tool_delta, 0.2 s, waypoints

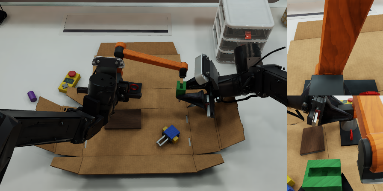R 98 620 446, -93 36 11, 12 0 99, 30. L -84 645 506, 12 42 90, 99 0 -13, 32. Camera 698, 0 82 58, 100 0 0

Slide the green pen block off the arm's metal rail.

R500500500500500500484 L498499500500499500529
